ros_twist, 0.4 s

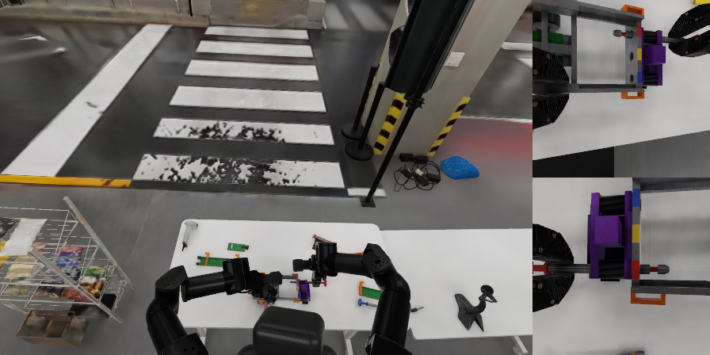R 460 -223 59, 0 -2 -100, 100 -4 0, 11. L 380 -9 87, -2 -51 -86, -100 4 0, 12. Camera -95 78 1398, 69 -4 -72, -2 -100 3

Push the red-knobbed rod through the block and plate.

right_twist: {linear: {x: 0.000, y: 0.018, z: 0.001}, angular: {x: 0.00, y: 0.00, z: 0.00}}
right_gripper: {position: 0.000}
left_twist: {linear: {x: 0.000, y: 0.000, z: 0.000}, angular: {x: 0.00, y: 0.00, z: 0.00}}
left_gripper: {position: 0.000}
